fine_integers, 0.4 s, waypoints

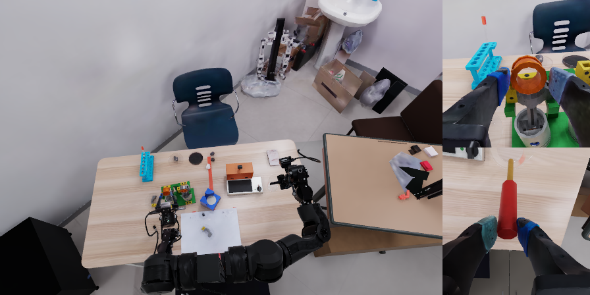R 313 -344 235, 16 -2 -99, 9 -100 3, 18. L 359 213 158, 100 8 0, 8 -99 -12, 36. Camera -42 -37 1251, 50 -3 -87, -11 -99 -2
31317,-34405,23487,31042,1379,2443,1772,35944,21332,15768,-21225,527,-21193,3647

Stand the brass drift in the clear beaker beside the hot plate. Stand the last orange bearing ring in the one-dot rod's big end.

32063,-34890,22693,31370,1181,2107,0,35959,21304,15801,-21346,607,-21187,0
